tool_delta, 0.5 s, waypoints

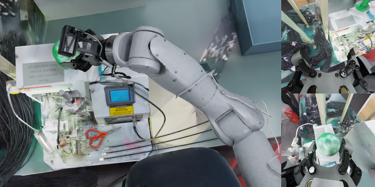R -201 905 294, -88 45 14, 15 -1 99, 77. L -436 926 102, 18 57 80, 98 -1 -22, 121. Camera 1286, 0 98 19, 100 0 0

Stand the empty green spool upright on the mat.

R397547318472499514483
